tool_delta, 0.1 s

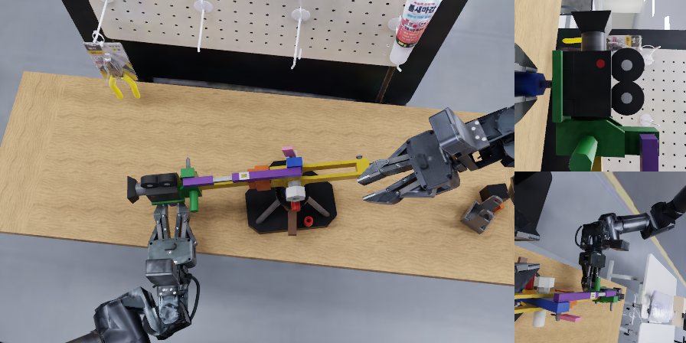R 175 747 262, -81 55 -19, -23 1 97, 23. L -163 952 301, -7 -1 100, 100 -5 7, 22. Camera 1164, 0 93 36, 100 0 0

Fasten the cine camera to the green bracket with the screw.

R500500500500500500501 L504499500500500500478
